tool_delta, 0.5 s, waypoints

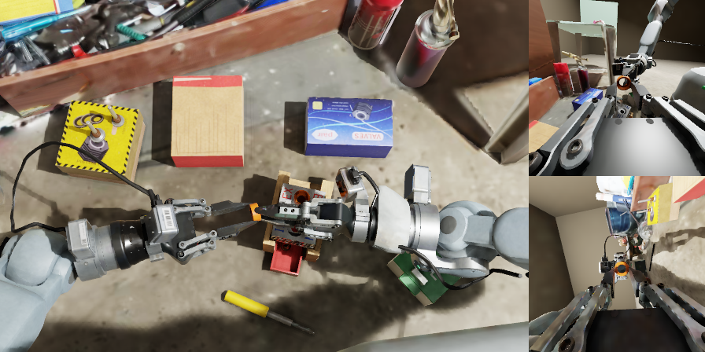R -3 923 190, -100 -3 9, -4 99 -10, 26. L -23 923 189, 97 6 25, 25 -9 -96, 25. Camera 1177, 0 97 26, 100 0 0

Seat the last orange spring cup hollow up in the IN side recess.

R499501455498499493539 L497500503505495497475
